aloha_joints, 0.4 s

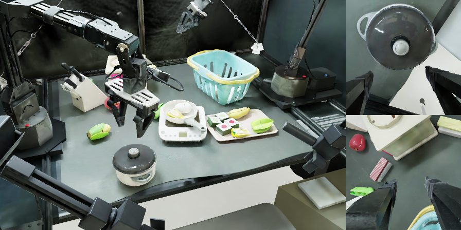R joints -41 -12 25 29 38 -10, 221 -99 235, 18 69 -70, 73 -57 -38, 30. L joints -40 3 10 -1 78 -70, -233 195 160, 1 2 -100, -87 -50 -2, 58. Camera -880 302 635, 79 -27 -56, -32 -95 0
[-0.693, 0.060, 0.178, -0.013, 1.353, -1.224, 0.98, -0.714, -0.211, 0.437, 0.514, 0.658, -0.170, 0.50]

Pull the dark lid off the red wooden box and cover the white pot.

[-0.692, 0.040, 0.136, -0.012, 1.391, -1.225, 1.00, -0.714, -0.211, 0.437, 0.514, 0.658, -0.170, 0.51]
